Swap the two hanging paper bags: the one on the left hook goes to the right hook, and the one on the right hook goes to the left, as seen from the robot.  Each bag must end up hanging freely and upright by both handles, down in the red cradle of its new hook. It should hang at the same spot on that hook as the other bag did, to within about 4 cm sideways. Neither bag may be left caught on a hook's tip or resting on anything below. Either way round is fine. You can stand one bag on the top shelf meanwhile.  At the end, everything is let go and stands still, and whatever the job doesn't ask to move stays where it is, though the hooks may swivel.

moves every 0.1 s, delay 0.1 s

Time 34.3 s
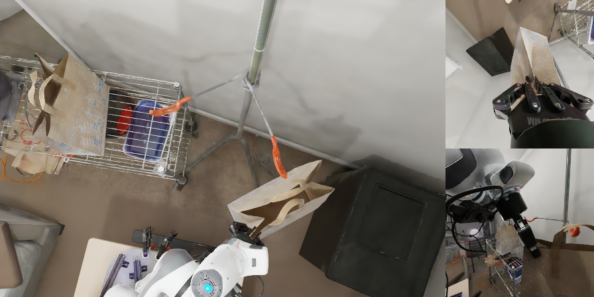C582 R523770223537590524432509573016e417723121

R464514487504500498490
R462514486504501498490
R459515485503502498490
R454517483503502499490
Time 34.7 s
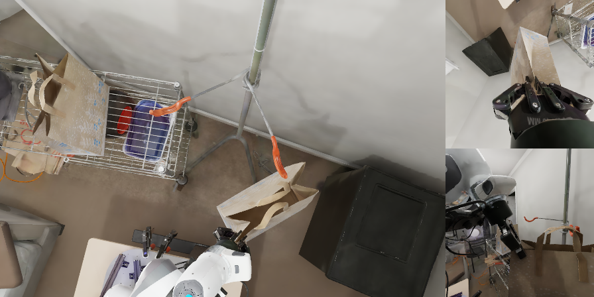C582 R513773221537589527430508571016e411729113

R463514485503503499490
R461512486503501498490
R458512489503500498490
R452513491502499499490
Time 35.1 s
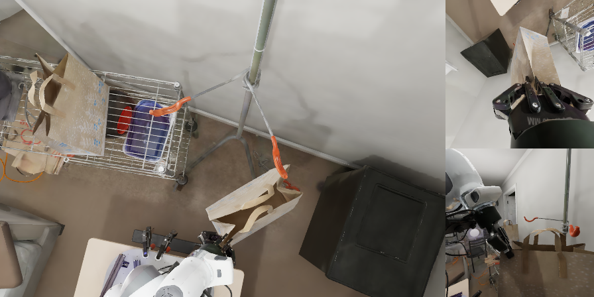C582 R502776218537589528428508569016e405736106

R462511493
R461508498503498499490
R458506503503496499490
R453505507503495499490
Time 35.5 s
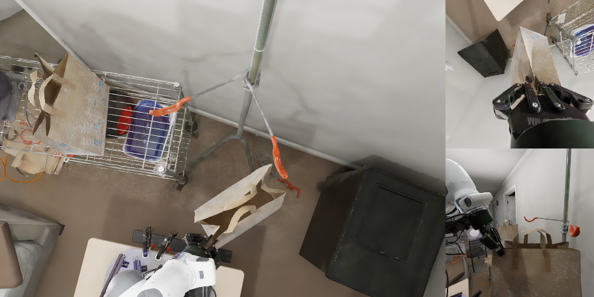C582 R490778217536589530425508566016e402744100

R453502514503492499490
R456499519503490499490
R461498522503490500490
R467498523502486500490
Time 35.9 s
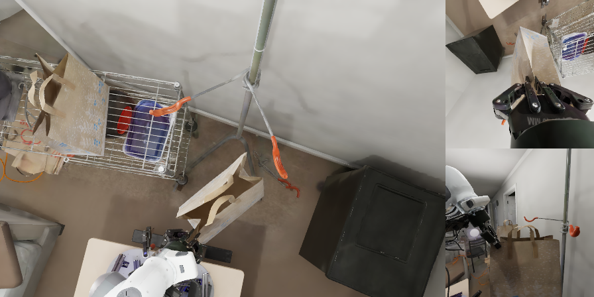C582 R477777223532588535418507557016e404748095

R472497525502482500490
R481496521502478499490
R488495518503476500490
R496496512503475500490
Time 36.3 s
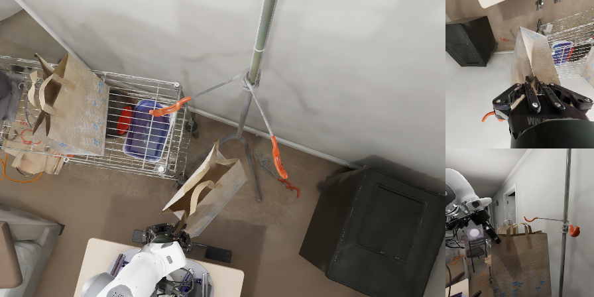C582 R468776229526588541409508541016e412748092

R500496507503474501490
R501496503503474501490
R501495500503474500490
R498495498503474500490
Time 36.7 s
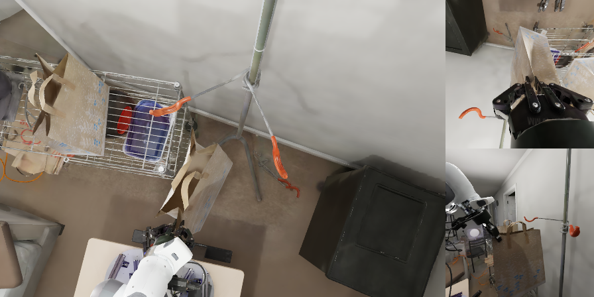C582 R467775230513588547401506515016e421748090

R495495496502474500490
R491494497502474500490
R487493499502474500490
R484493504502474500490
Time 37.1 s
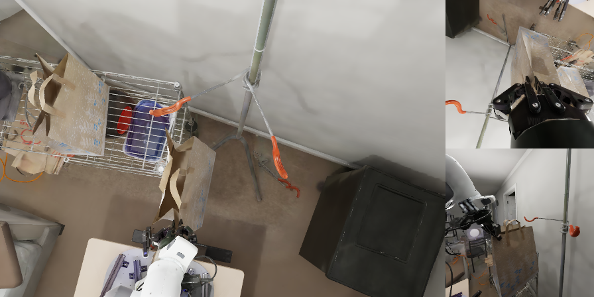C582 R465774230500587549401506489016e430750088

R481494509502474500490
R480495520501474501490
R480497529501473501490
R485498539500477501490
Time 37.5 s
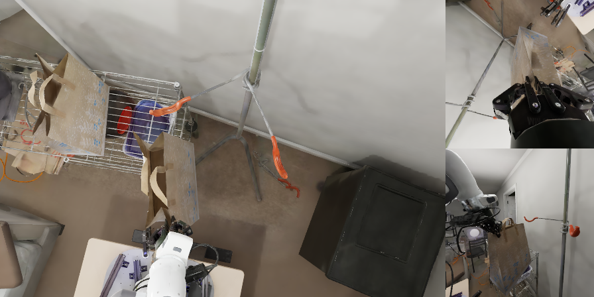C582 R459771233487586550408508463016e442749089

R490498548499480501490
R494497554500483501490
R499497557500485501490
R503497558500487500490
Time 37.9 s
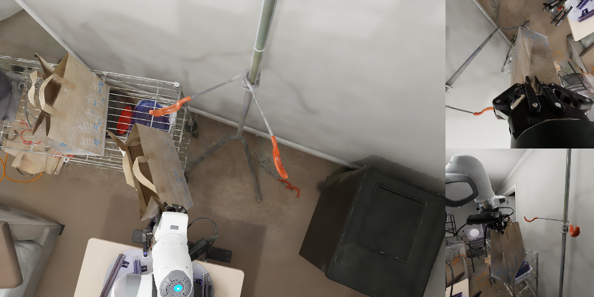C582 R454770244476586546418507443016e454741098

R505496559500489500490
R506497546500493500490
R507497546500493500490
R507497547501492500490
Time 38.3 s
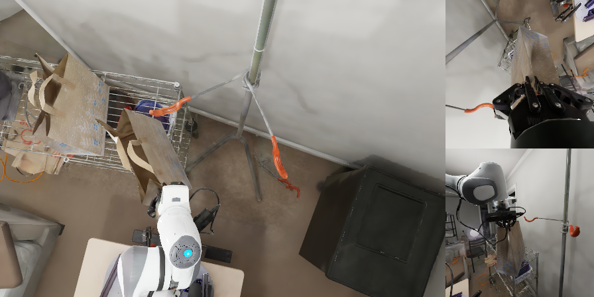C582 R454769258470586542426507434016e460731112

R508496549501491500490
R507497543501493500490
R507498540501494500490
R507498535501495500490
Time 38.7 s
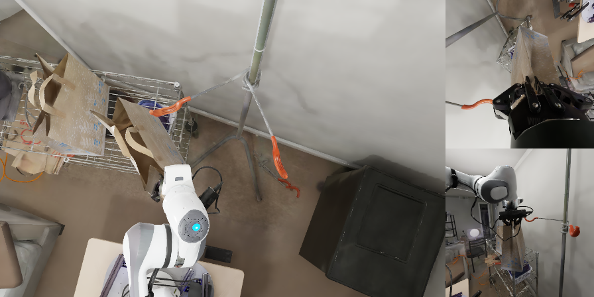C582 R455768269466586539432507427016e463725124

R507499531501495500490
R506499527500496500490
R505500523500497500490
R505500519500497500490
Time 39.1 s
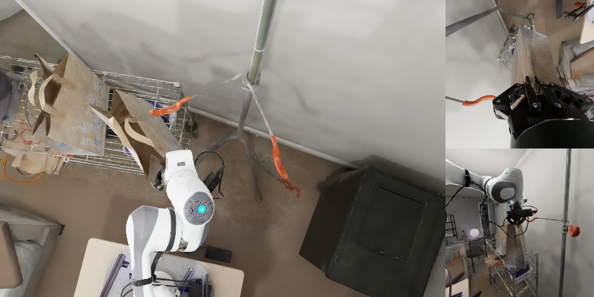C582 R456767277464585538436508423016e463722133

R504501515
R504501513499498501490
R504501512
R504501512499498501490
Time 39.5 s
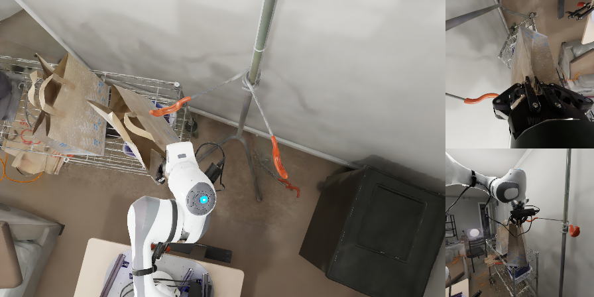C582 R456766281464585538438508422016e463720138

R504502509
R503503506
R503503503
R502503502
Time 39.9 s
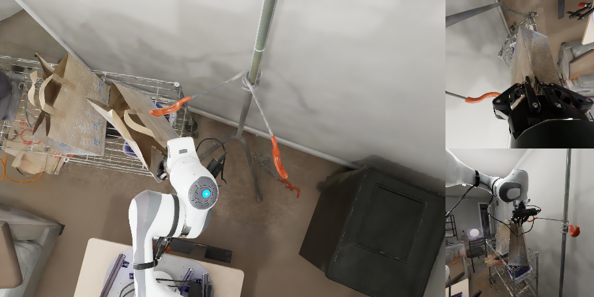C582 R456766284463585537440508421016e462720141

R502503501
R502503501
R502502501
hold
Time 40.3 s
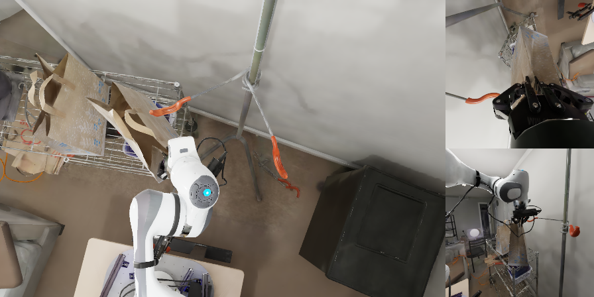C582 R457767284463585537440508421016e462720141

hold
hold
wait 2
R512504504497500506490
R524508508495499512490
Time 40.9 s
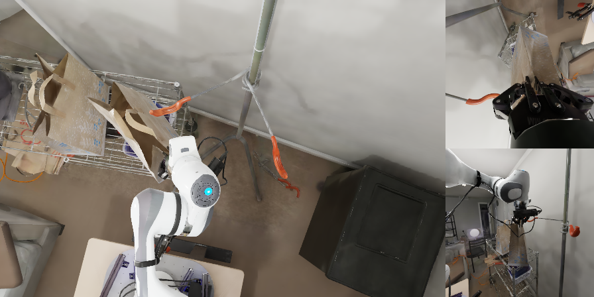C582 R457767284462585536440506421016e463720143

R533512512493499515490
R537513515493500515490
R534510517495500509490
R531507517497500504490
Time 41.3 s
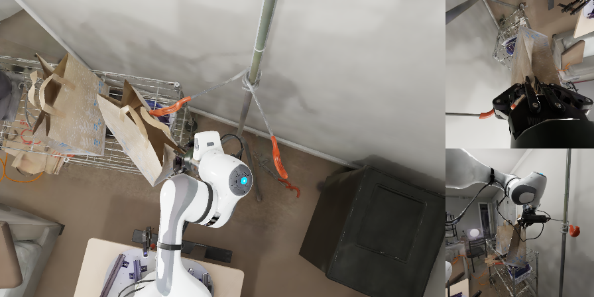C582 R466771286447579531440491420016e465719151

R529504517499500498490
R529503516501500494490
R529504514502500491490
R527505511503500490490
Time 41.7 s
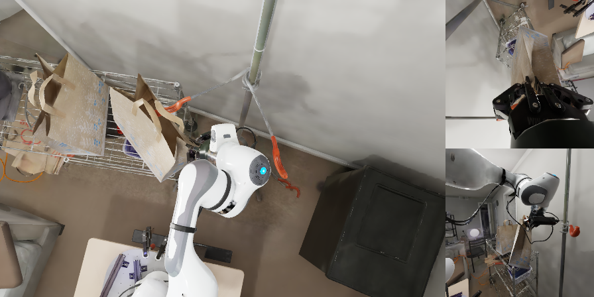C582 R475772291447579530441491420016e463719160

R521505508502500492490
R520508507502501492490
R519511507503501491490
R518512507503501491490
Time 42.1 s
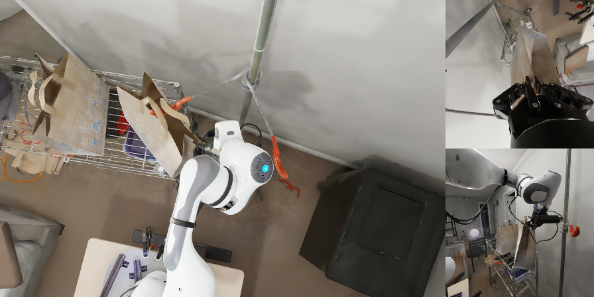C582 R480772294452582532441497420016e462718163

R515512505502501493490
R513514503502501494490
R511516503502501494490
R511518503502501494490
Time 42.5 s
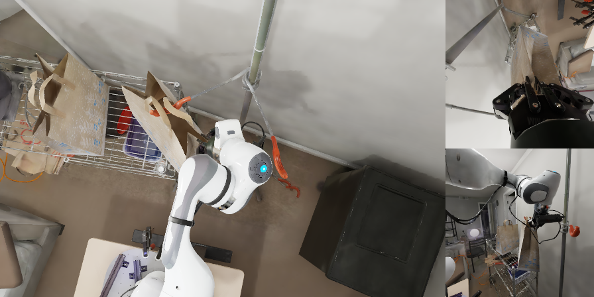C582 R483773295457583534441502419016e461718163

R510519502501501494490
R510518501501501495490
R508515500501501496490
R508512499501501496490
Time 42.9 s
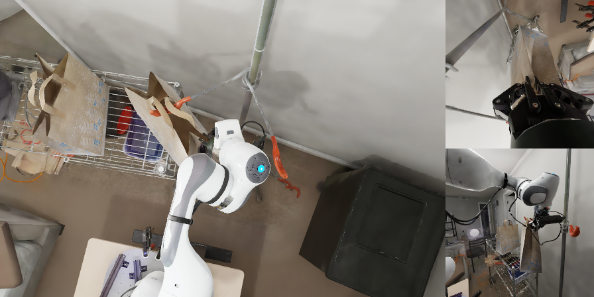C582 R484776296459584535441505419016e460718164

R507511499501501497490
R506510499501501497490
R505509499
R504509499
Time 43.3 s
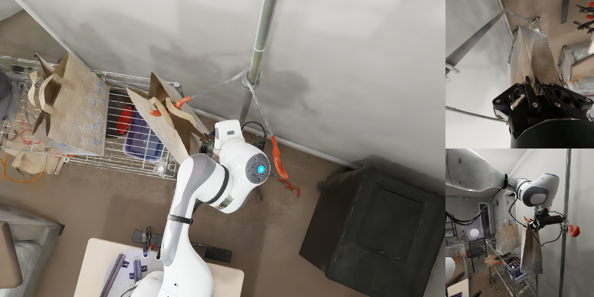C582 R485776296460585535441506419016e460718164

R502507499
R501504500
hold
hold
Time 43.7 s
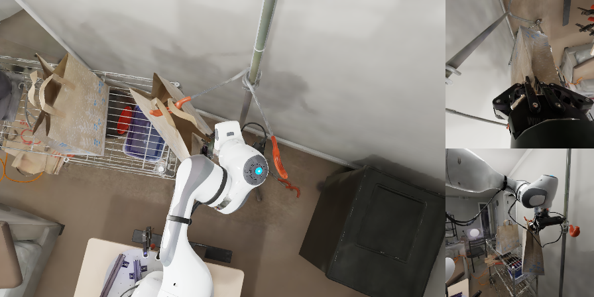C582 R486778296463586536440508420016e460718163

hold
hold
hold
hold
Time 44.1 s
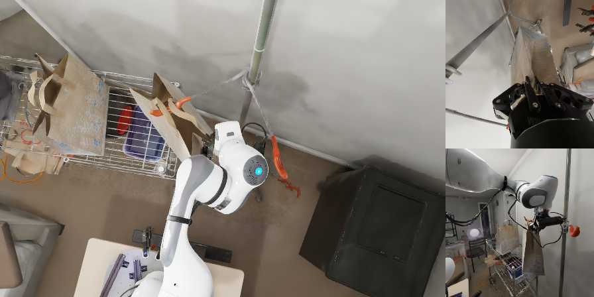C582 R486778296463586536440508420016e460718163

hold
hold
hold
hold
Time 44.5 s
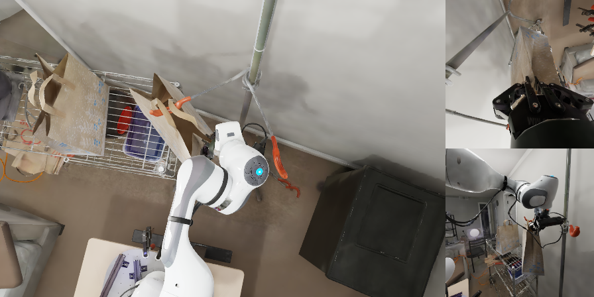C582 R486779296463585536441508420016e461718163

hold
R498499500500500501530
R498499500500500501530
R499499500500500501529
R500500500499501501521
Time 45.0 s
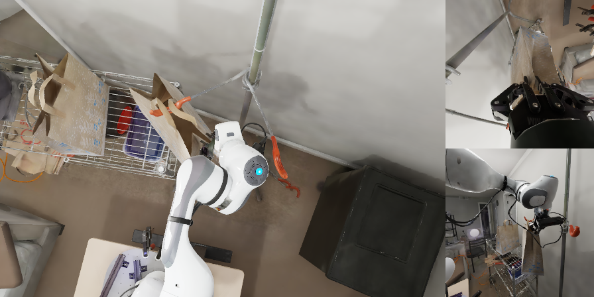C582 R486778296462585536441508420029e461718162

R501500500499501500512
hold
hold
hold
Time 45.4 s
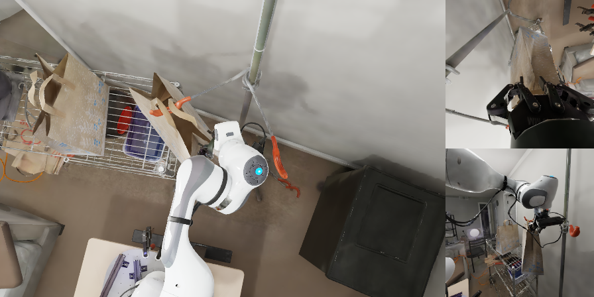C582 R485778296462585536441508420045e461718162

hold
hold
hold
hold
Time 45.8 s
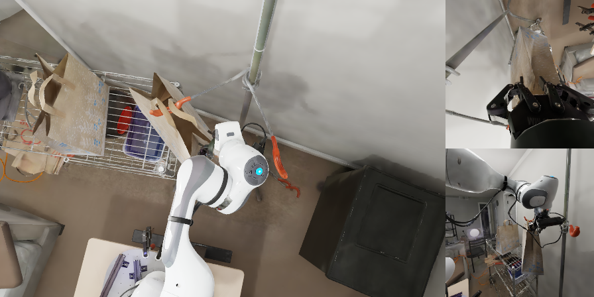C582 R485779296462585536440507420045e461718163

hold
R507484493
R514469486
R516458482
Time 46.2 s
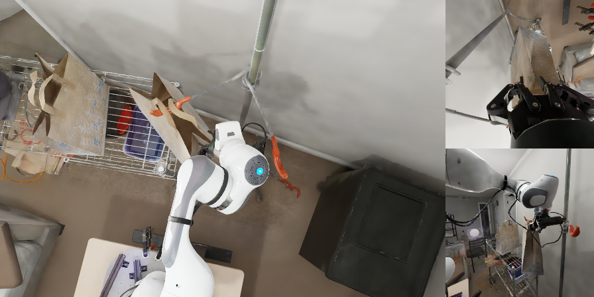C582 R486777296462585536440507420045e461718162

R514453479500501500500
R495460482499504500500
R477467485499507500500
R460480490498508500500
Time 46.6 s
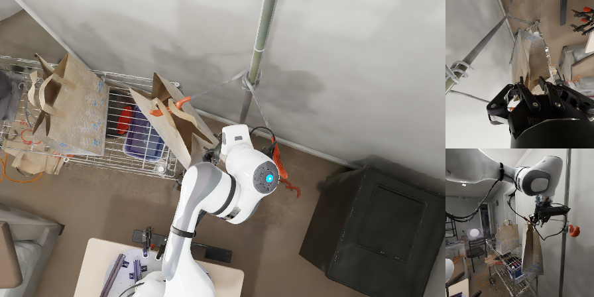C582 R490764291463586536438506422045e460718159

R451490493498509500500
R448499495499509500500
R461504497500507500500
R461505497501507500500
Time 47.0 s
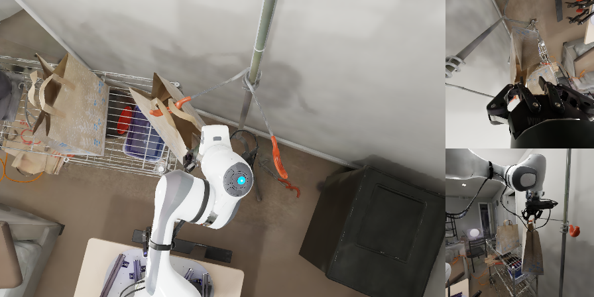C582 R477759289467587536431504427045e458717153

R460504496501508500500
R455504496500509500500
R462504496501508500500
R462505496500508500500
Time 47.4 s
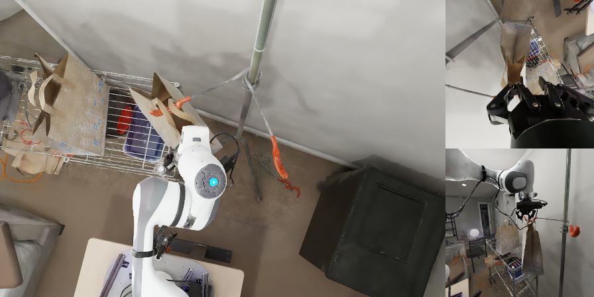C582 R465758289470588537426502433045e457717149

R460506496500509499500
R456506496500510499500
R464506497500508499500
R463507497500508499500
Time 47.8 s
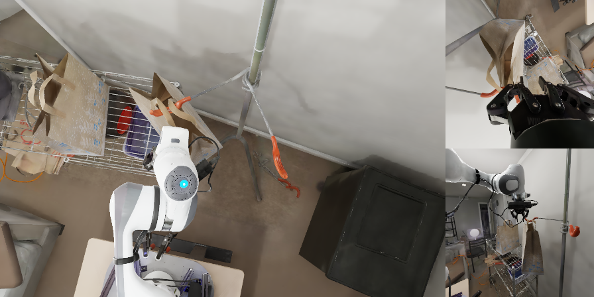C582 R452757288473589537420501440045e455717146

R463508498500509499500
R458509498499510499500
R467509498500507498500
R466510499500507498500
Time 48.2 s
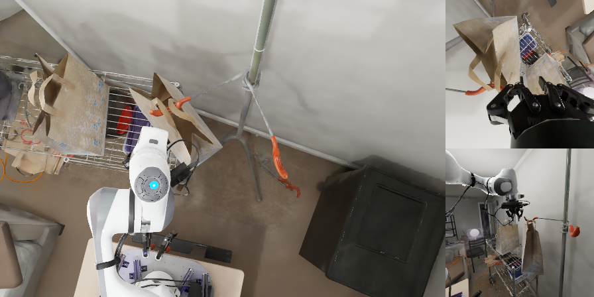C582 R440757288476589538416500446045e453716144

R465511500499509498500
R460512501499510499500
R470512501499508498500
R469514503499508498500
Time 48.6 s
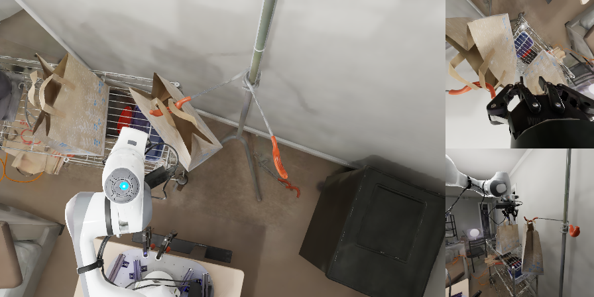C582 R428757288478590538412499453045e451716144

R468515506499509498500
R462516507499510498500
R472516507499508497500
R470518508499508497500
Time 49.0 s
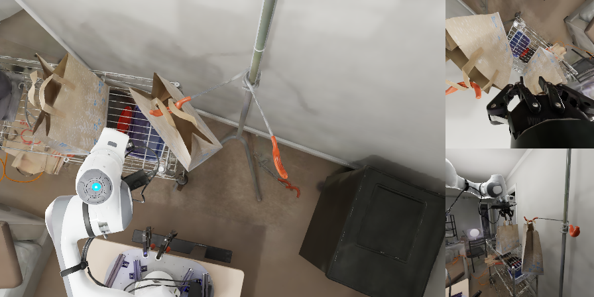C582 R417757288481590538408498460045e448715145

R469518510498509497500
R463518511498510498500
R458518513498511498500
R457518515498511497500
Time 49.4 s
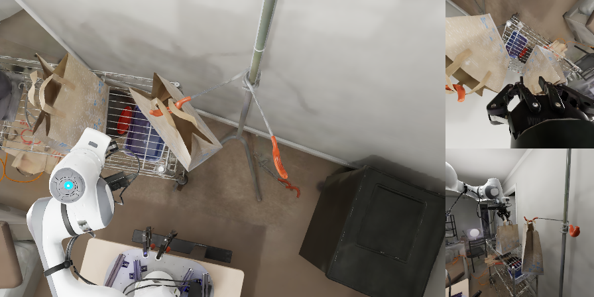C582 R405759288485591538405497468045e445714147

R458518516498511497500
R458518518498511497500
R458519519497511498500
R458519519497511498500
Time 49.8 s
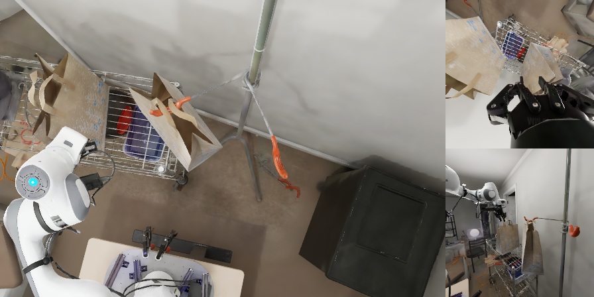C582 R391761289489592537403498478045e439713152

R458520519497511498500
R458521518497511498500
R458521517496510498500
R458522517495510497500
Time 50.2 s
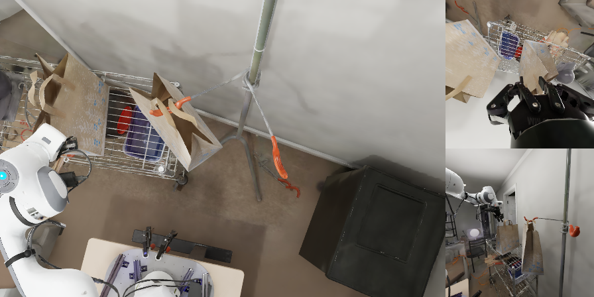C582 R377764292493593537401497488045e433713160

R457521516495510497500
R459521516495510498500
R469519513496507498500
R475518512496506498500
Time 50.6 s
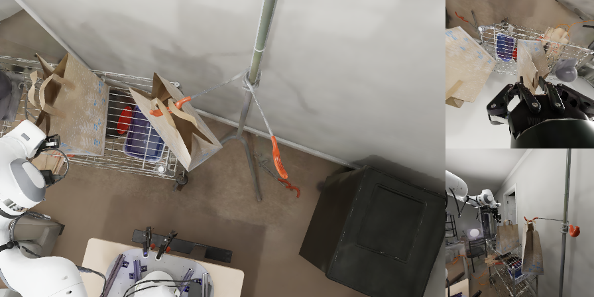C582 R364767295497594535400497498045e427714167

R479516511496506498500
R481515510497505498500
R482515509497504498500
R485516507497503498500
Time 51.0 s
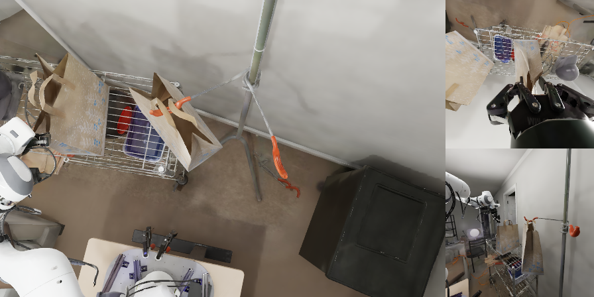C582 R357768297499594534400497504045e422715173

R488516507497503498500
R490516506497503498500
R490516506497503498500
R490516505497502498500
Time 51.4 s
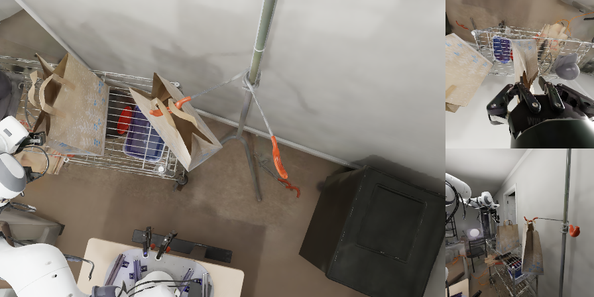C582 R354769298500594534400498507045e420716176

R491515505497502498500
R494515504497501498500
R496514504497501498500
R499514503497500498500
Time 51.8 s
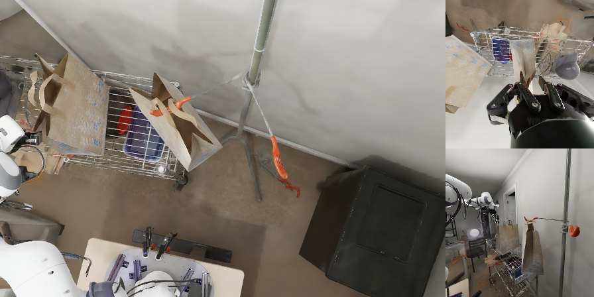C582 R351769298501594533400498509045e419717177

R500514503497500498500
R500514503497500498500
R500514503497500498500
R500512503
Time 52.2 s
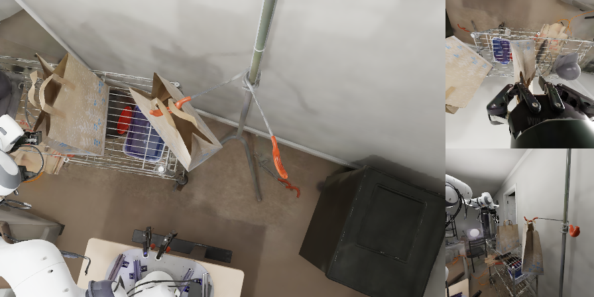C582 R351770298502595532400499509045e418717178

R500509503
R501504502
hold
R501498499
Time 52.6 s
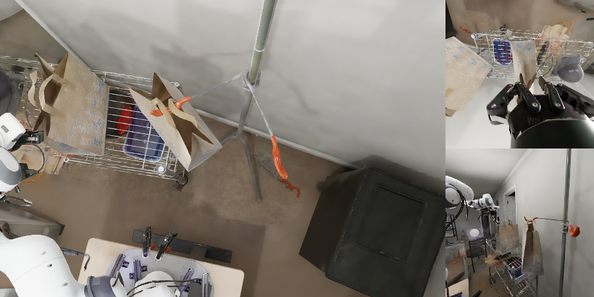C582 R351773299503595530400500509045e417718180

R500498498
R500499498
hold
hold
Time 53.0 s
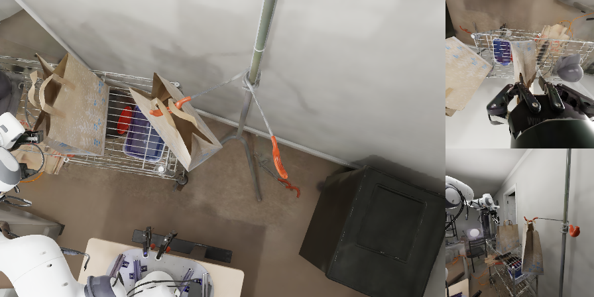C582 R351773299503595531400500509045e417718180

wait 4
R502508504504500500540
R504517509507500500540
R503524512510500500540
R503526512510500501531
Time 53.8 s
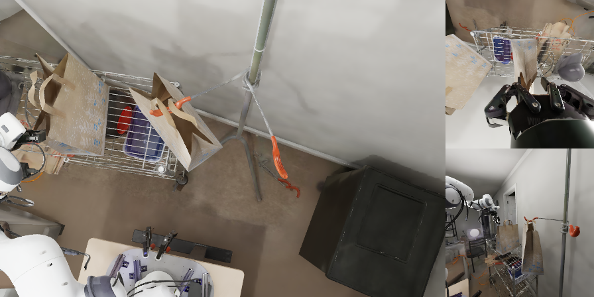C582 R351775301504594534400501509060e417718180

R503523509509500501523
R504514505506500502515
R504510503506501502506
R504507503506501502500
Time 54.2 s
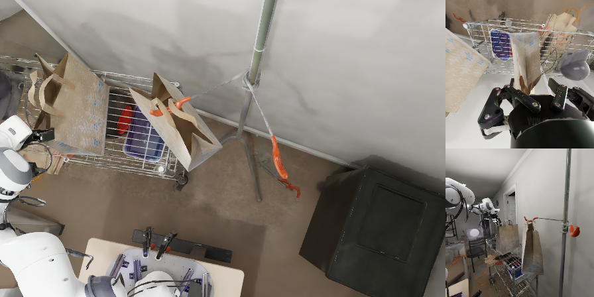C582 R351782304504592540400501508088e417718180

R503507503506501502500
R503508503505500502500
R503509504505500502500
R503509505505501502500
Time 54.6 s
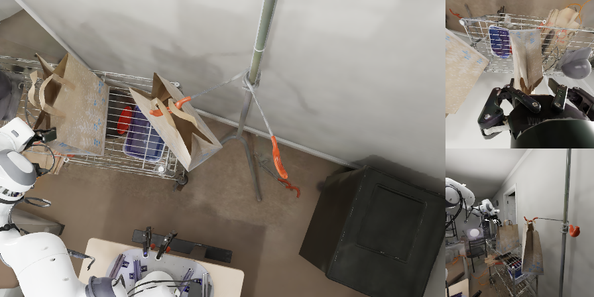C582 R352784306504590543400501508088e418718179

R503507504505501502500
R503504502504501502500
R502502501503500502500
R502500500
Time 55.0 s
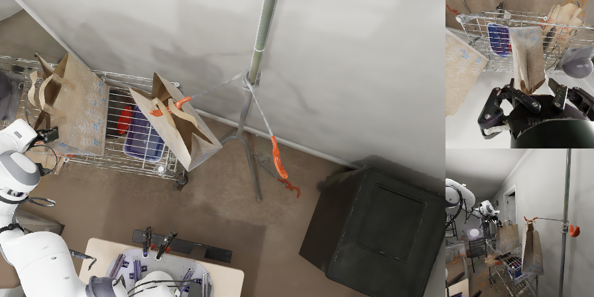C582 R352786307504589546400501509088e418718179

R502499500
R502499500
R502500500
hold
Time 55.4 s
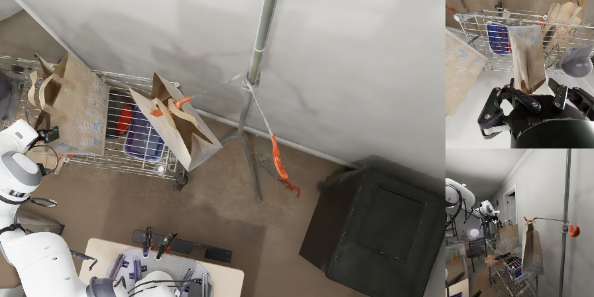C582 R352786307503588547400499508088e418717179

hold
hold
hold
hold
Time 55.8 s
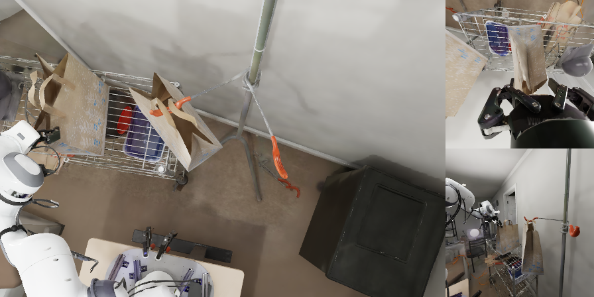C582 R353786307503588547400498509088e419717178

hold
hold
hold
R500500501500500500460
